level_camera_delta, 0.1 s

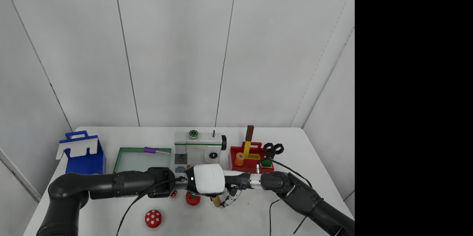R 137 761 381, -62 40 -68, -68 16 72, 25, tips -59 130 173, -54 178 166, -41 122 106, -59 127 97, -85 124 93. L 117 696 379, 23 94 26, 97 -23 -2, 7, tips -6 138 181, -6 165 177, 5 124 115, 24 130 113, 45 130 116. Camera 828, -1 67 74, 100 1 0

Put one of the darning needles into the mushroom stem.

R500500500500500500475t500499500i500500500r500500500l500500500 L500502499500500500493t500500500i500500500
